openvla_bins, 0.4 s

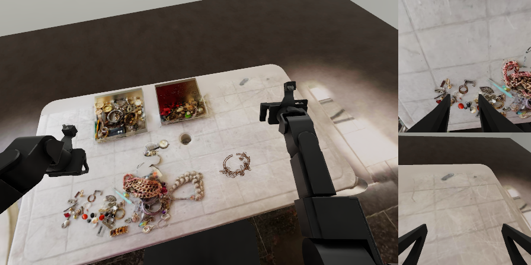R 282 -102 639, 7 -50 86, 99 -6 -11, 99. L -369 116 547, -2 47 88, 100 -5 5, 36. Base. Camera 650, 1 -50 -87

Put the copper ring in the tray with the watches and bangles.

128 128 128 128 128 128 253 129 160 110 125 129 130 93 128 128 128
